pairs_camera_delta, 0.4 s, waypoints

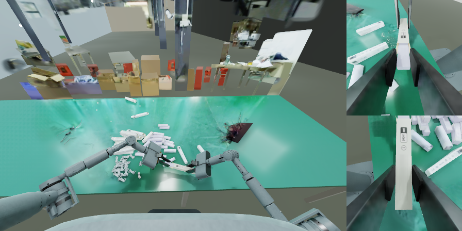R 107 372 779, -59 52 62, 21 -64 74, 28. L -38 334 785, 78 56 28, -20 64 -74, 23. Base. Camera 880, -1 -76 -65

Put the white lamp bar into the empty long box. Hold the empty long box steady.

R: position x=+0 y=+0 z=+0 rotation rx=+0.0 ry=+0.1 rz=+0.1 grip=-2 | L: position x=+5 y=+1 z=-1 rotation rx=+0.0 ry=+0.0 rz=+0.0 grip=-2 | base forward=+0 left=+0 turn_left=+0.0
